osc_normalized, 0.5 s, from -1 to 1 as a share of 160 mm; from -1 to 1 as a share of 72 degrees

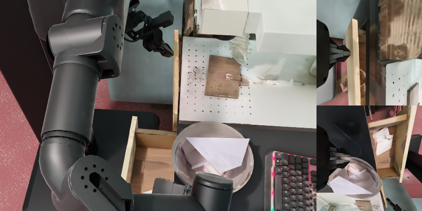R 295 -366 29, 10 43 -90, 15 88 44, 10. L 162 245 -116, 64 -1 -77, -1 -100 0, 0. Camera 191 -758 1047, -4 55 -84, 100 7 0

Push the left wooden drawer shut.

[0.002, -0.002, 0.006, 0.000, -0.007, -0.001, 0.28, -0.060, 0.001, 0.015, 0.000, 0.001, 0.000, 1.00]
